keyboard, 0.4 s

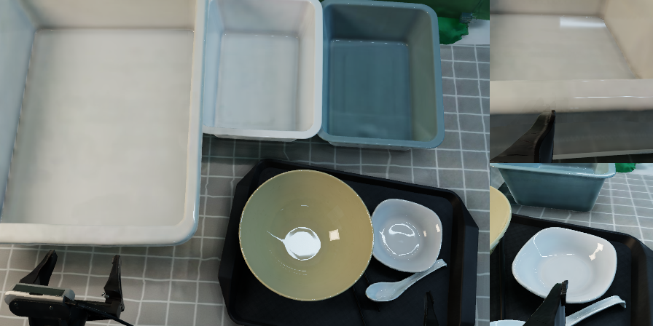R 329 890 137, -1 32 95, 100 -7 4, 100. L -239 856 187, 11 30 95, 99 -4 -10, 93. Camera 1015, 0 93 38, 100 0 0

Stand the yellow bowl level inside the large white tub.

L> d21 r30 w7 e9 j10 x17
